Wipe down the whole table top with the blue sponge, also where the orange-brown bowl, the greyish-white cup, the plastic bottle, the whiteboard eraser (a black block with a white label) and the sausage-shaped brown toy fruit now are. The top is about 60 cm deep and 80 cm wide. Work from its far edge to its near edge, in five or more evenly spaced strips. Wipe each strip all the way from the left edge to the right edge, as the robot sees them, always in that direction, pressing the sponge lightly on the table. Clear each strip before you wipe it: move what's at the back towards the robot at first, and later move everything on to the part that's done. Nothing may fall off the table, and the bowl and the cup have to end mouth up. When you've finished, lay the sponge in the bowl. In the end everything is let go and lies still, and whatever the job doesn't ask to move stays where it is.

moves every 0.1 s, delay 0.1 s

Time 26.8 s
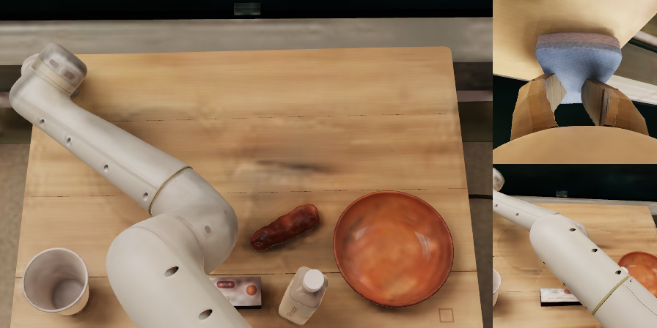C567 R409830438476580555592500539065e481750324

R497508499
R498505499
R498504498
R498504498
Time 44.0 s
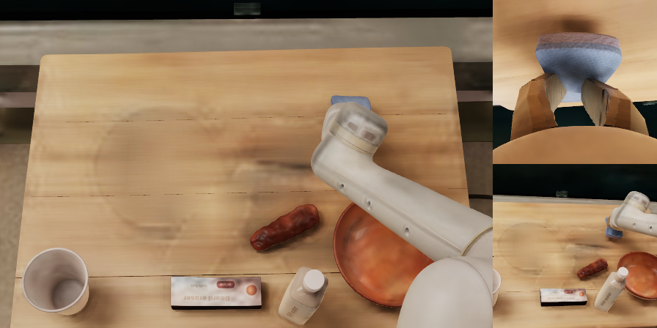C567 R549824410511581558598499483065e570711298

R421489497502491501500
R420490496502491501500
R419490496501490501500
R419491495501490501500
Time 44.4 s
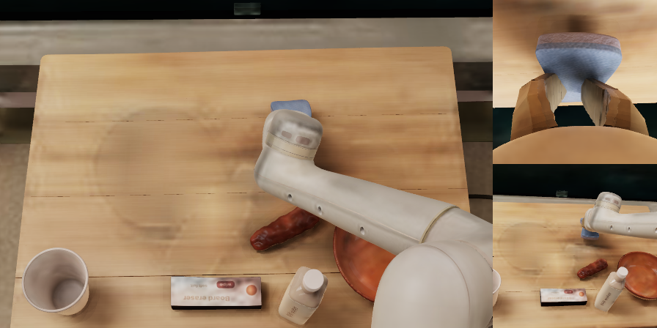C567 R518823407504581559600499495065e560709304

R420491495501490501500
R419492494501490501500
R419492494501491501500
R418493493501490502500
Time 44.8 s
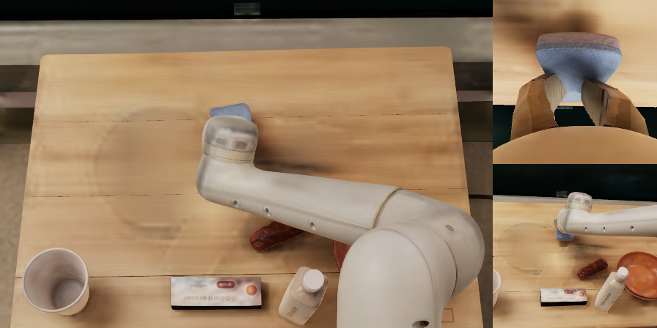C567 R491822404498581559600499506065e548710310

R418494492501490502500
R420495492501491502500
R419496492501491502500
R419496492501491501500
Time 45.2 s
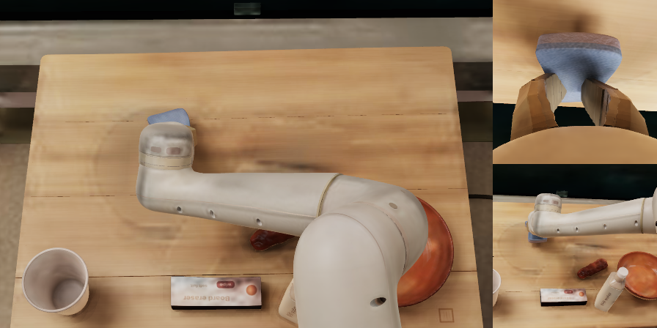C567 R464823401490581558599499517065e534711315

R419496491501490501500e451503512
R418496490501490502500
R420498490500491502500
R420501489500491501500
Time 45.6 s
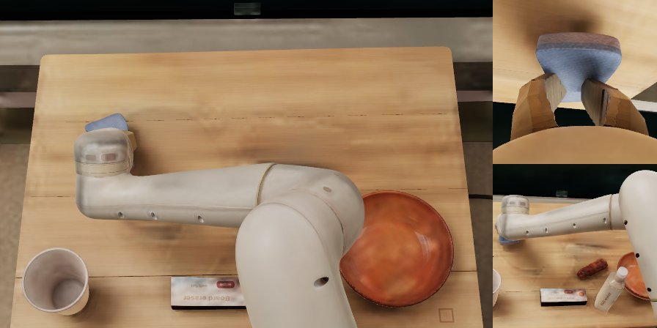C567 R439823398484580557596499527065e519714319

R426505489500491501500
R432508489500492501500
R450510493500494501500
R464511494500496502500
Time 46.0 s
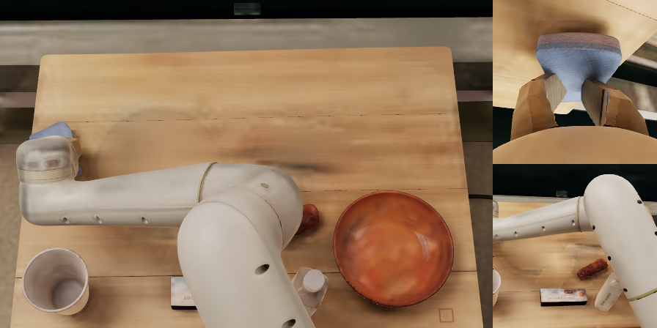C567 R413828395479581555593499537065e503720322

R479509497
R486505498
R489500499
R490498498
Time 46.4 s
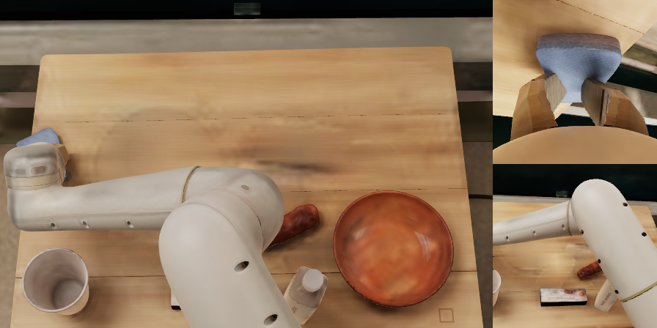C567 R411831395478580555593500538065e499723323

R491498497
R491498497
R491498497
R491498497
R492498497
R494498498
R496498499
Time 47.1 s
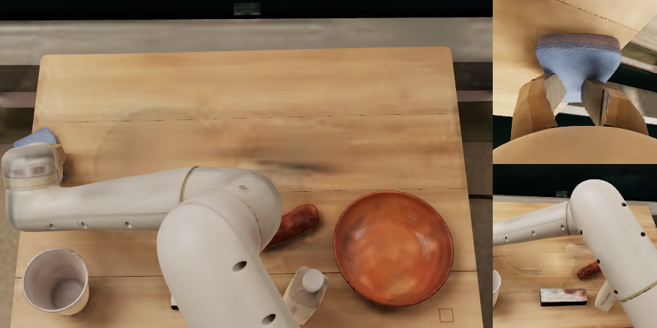C567 R409831394477580555592500539065e498723323

R498498499
R499499500
hold
hold
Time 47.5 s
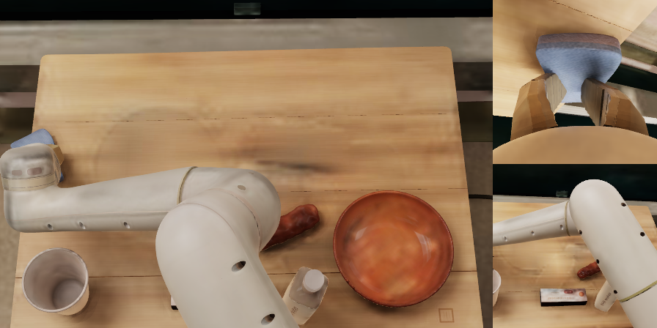C567 R408831394476580555592501539065e499723323

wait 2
R510502501501501500500
R520504501501502499500
R544504502500505499500
R565504504499507499500
R578504505500509498500
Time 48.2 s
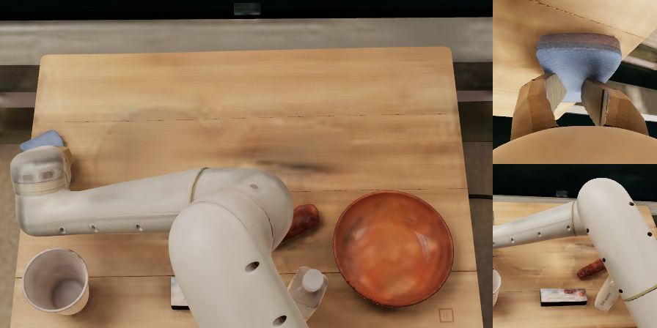C567 R419831394478580556594502535065e506721322

R580505505500509498500
R579505503499509498500
R580505504499509499500
R580505503500509498500
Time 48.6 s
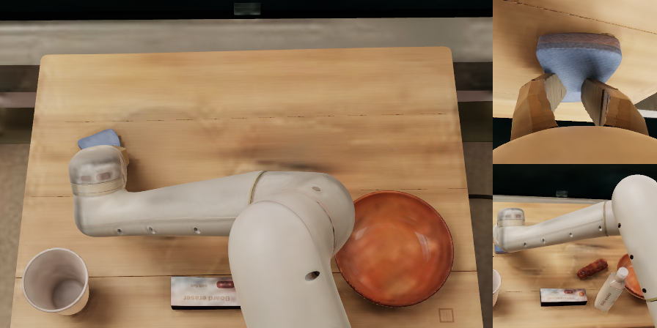C567 R445831395484580558597502525065e524717320

R581505503500509498500
R580505502500509498500
R581505502499509498500
R581505501499509498500
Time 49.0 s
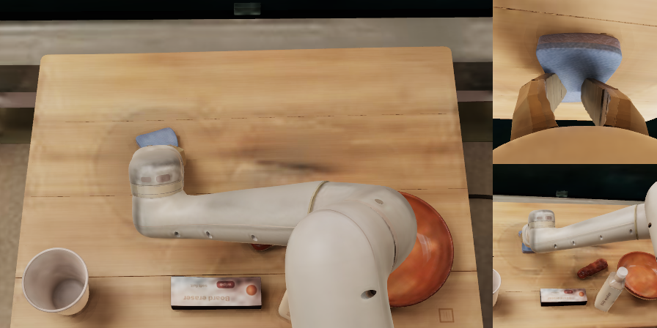C567 R468831395489579560599502516065e538714315

R582505501499510498500
R582505500500510498500
R582505500500509498500
R582506500499509498500
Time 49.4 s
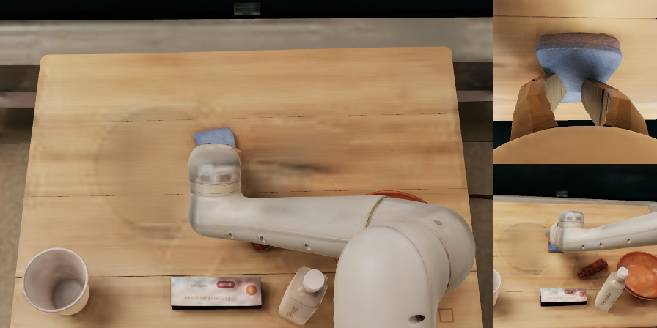C567 R494831396495579561600502505065e552712309

R583506499499510498500
R582505498499510498500
R583506498499510498500
R583506498499510498500
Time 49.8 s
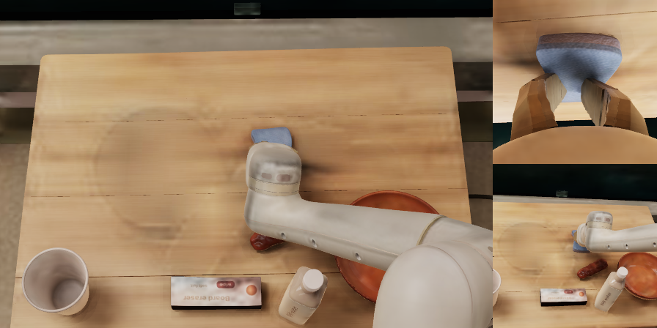C567 R523831397503579561600502493065e565710301

R583506497499510498500
R582506496499510499500
R581506496499509499500
R581506496499509498500e519499485
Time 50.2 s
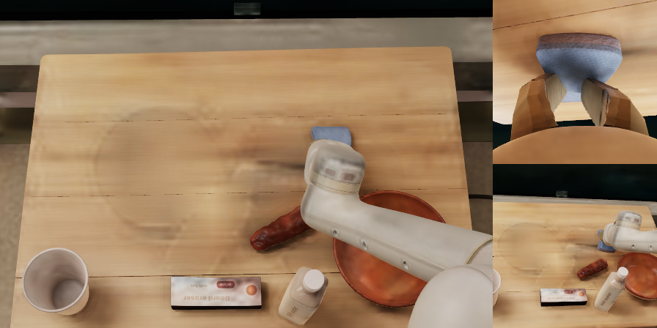C567 R551831398509579560598502483065e574709294

R580506495499510498500e517500487
R579506495498510498500
R579506494498509499500
R577506494499509499500
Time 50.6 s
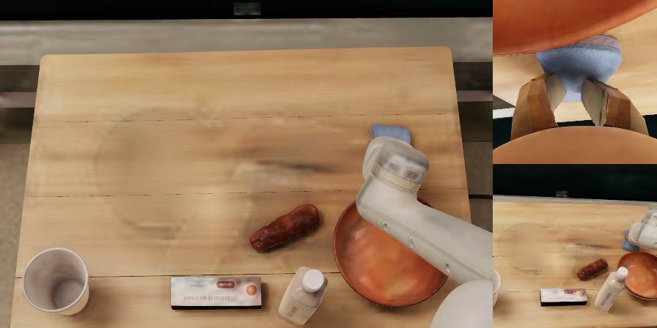C567 R577831399516580558596502472065e580710290

R577507494499509499500
R559505494499507499500
R544503493499506499500
R523503493499503499500
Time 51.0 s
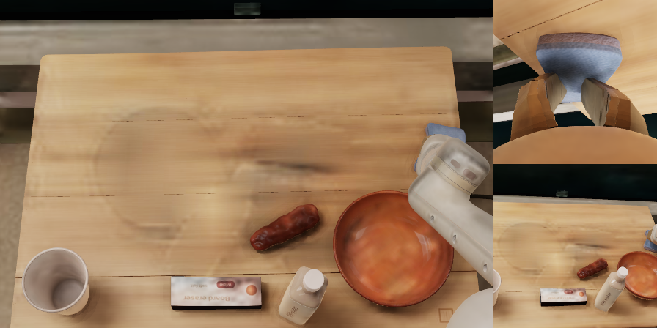C567 R598831399521580557593502464065e584711287

R513503494
R506503496
R506503496
R506502496
R505502496
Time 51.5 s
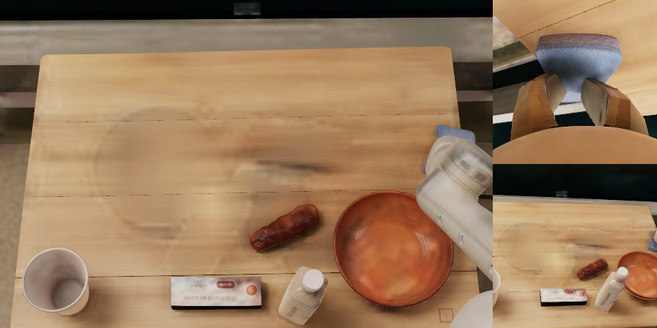C567 R600831398522580556593501463065e585712287

R504502497
R502502498
R501502498
R501502499
R501502499
R501501499
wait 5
R496494500
R491487500
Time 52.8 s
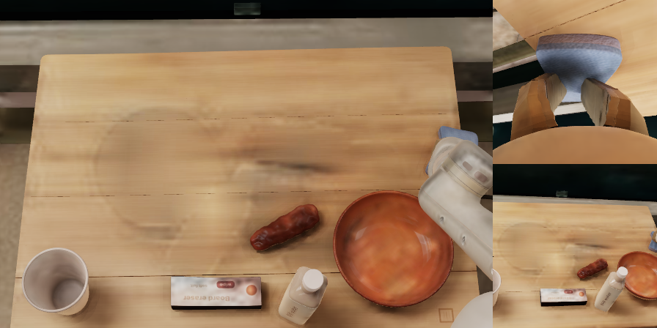C567 R602831397523580556593500462065e584711287

R467481505
R444476512501498501500
R426478518502495501500
R423481519502495500500
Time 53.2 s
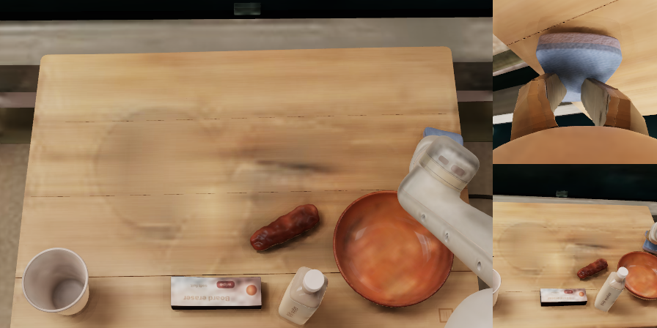C567 R590828396523581554592499461065e581708288

R422487517502496500500
R420488517502496501500
R420490514502495501500
R421490512502495501500
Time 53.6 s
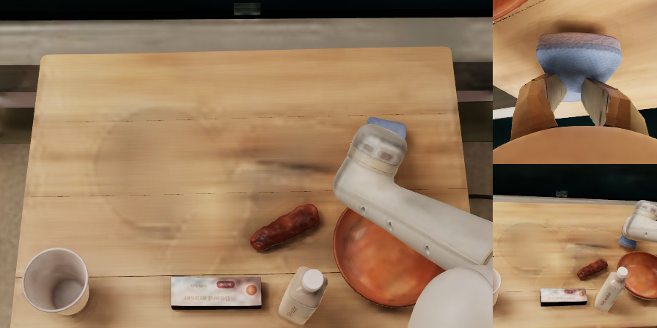C567 R561825400522581555593499464065e571706296

R420491508502496501500
R420490505502496501500
R419490501501495501500
R420490498501496501500
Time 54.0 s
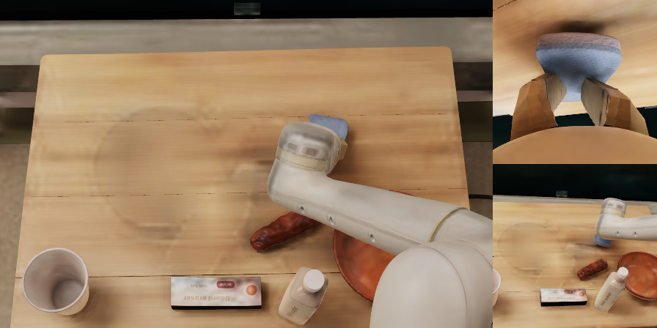C567 R537825400521581555594499466065e561705302

R421490494502496501500
R421491490502495502500
R422491485502495502500
R423491483502496501500
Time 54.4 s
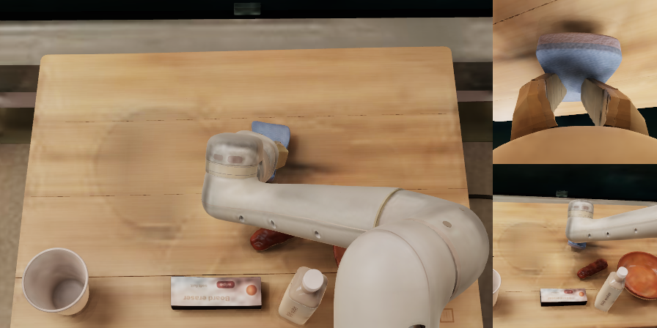C567 R508824395519580556595499469065e548705308

R423491480501496501500
R424491477501496502500
R425493476501496502500
R425496475501495501500
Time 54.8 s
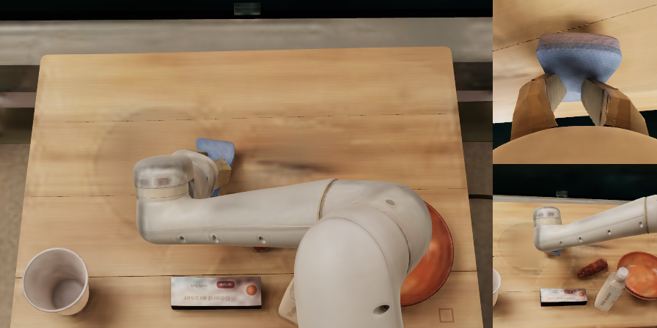C567 R486824387518580556596499471065e536706313

R430502477501495501500
R436507478501496502500
R454510485501497502500
R466511491500497502500
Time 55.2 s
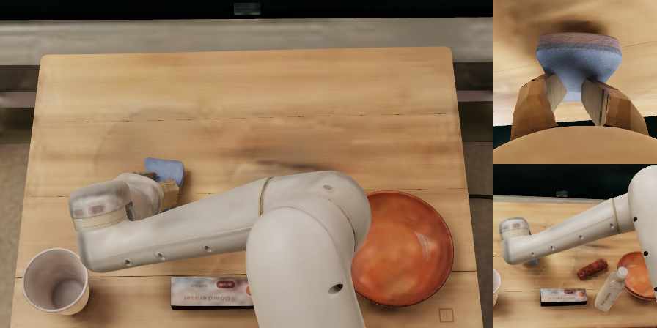C567 R462827377516580558597499474065e522710317

R480508497
R486504500
R490500501501499501528
R491498501501499501528
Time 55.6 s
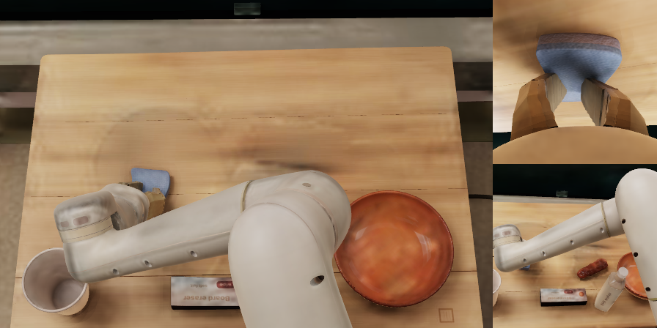C567 R460831376516581557597499475069e519713319

R491496502501499501519
R491495502
R491494502
R491494502
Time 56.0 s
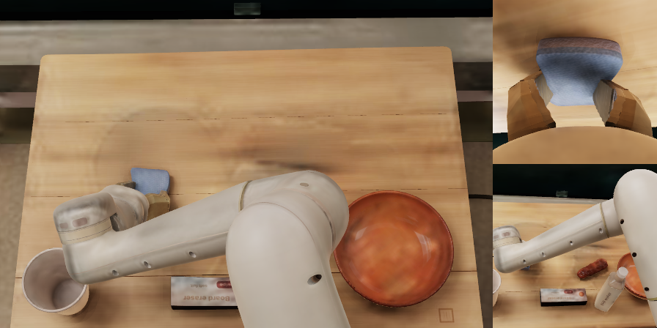C567 R459832376516580557597498475092e518713319

R493495502
R495496501
R497498500
R498499500
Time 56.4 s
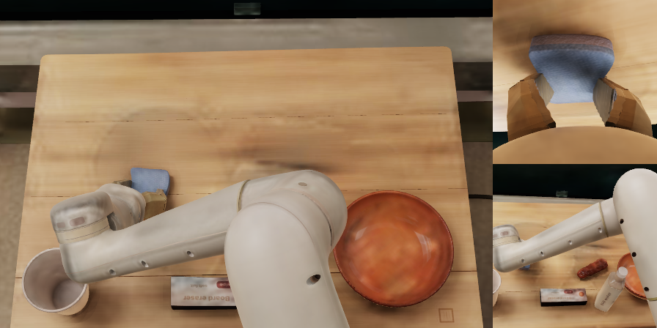C567 R458830376515580558597500476092e518713319

hold
hold
R499491499
R499482498
R497464490496496502500
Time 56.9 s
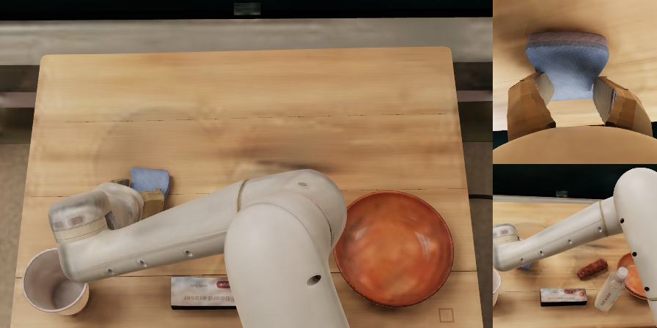C567 R456827376514580558597500476092e519709317

R497451482493493503500
R495441476490491504494
R492442469488489504494
R489446463486487505488
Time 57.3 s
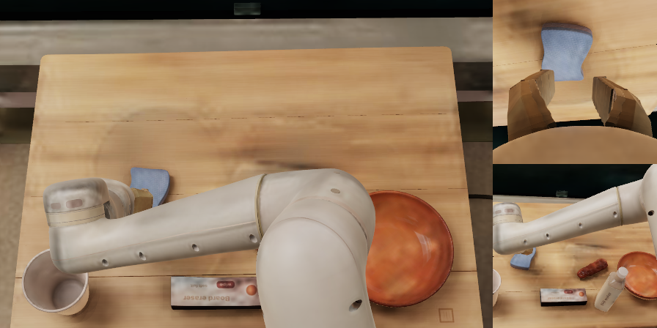C567 R452807365503589546599502490087e527697310

R488452457483485505488
R486470453481484504488
R485486451480483503488
R489501462485488502488
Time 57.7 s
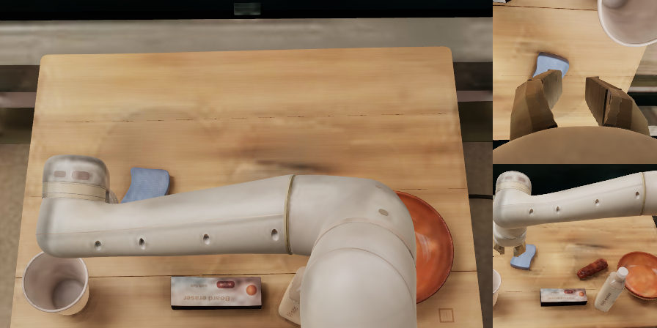C567 R446795347491597523599507511072e534689303

R494508477490493501488
R499508489495497500488
R501504497498500500489
R502501499499500499494
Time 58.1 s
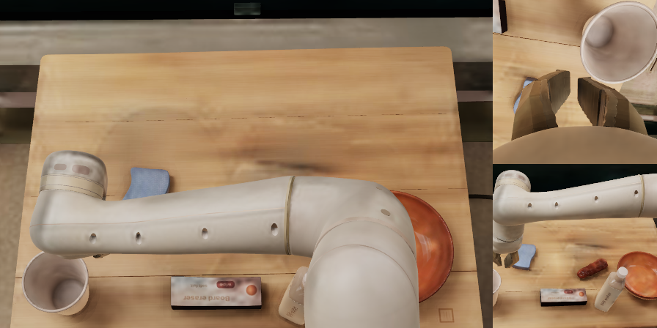C567 R443796339487599510598510519053e535691304

R502502499
R502502499
R502502499
R502501499
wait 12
R497504494497498500500
R495508487495496500500
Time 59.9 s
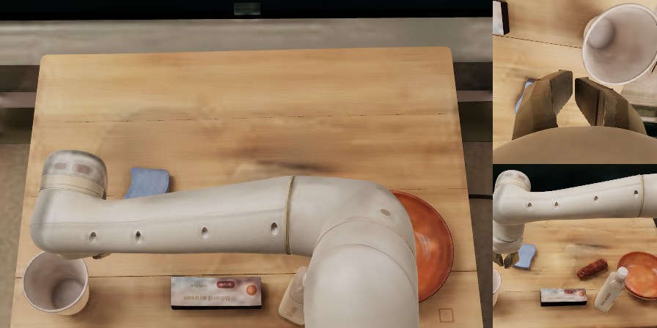C567 R444797338488599508597510521051e535693305

R492518483493495501500
R490525479492493500500
R492526485494495500500
R494521493497498500500
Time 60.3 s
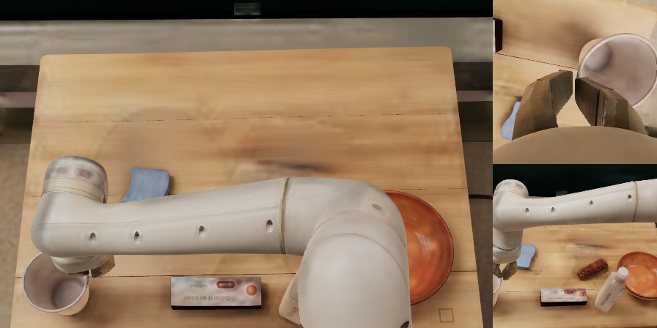C567 R442805331488599498596512527051e533697307

R496514498
R496509499
R497505500501500501460
R498502500501500500460
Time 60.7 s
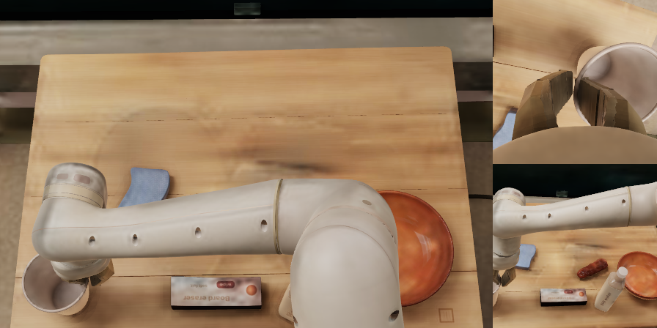C567 R441810331488599497596512527038e532700309

R499500500500500500462
R498499500500500500481
R498499501500500500495
R498499501500500500495
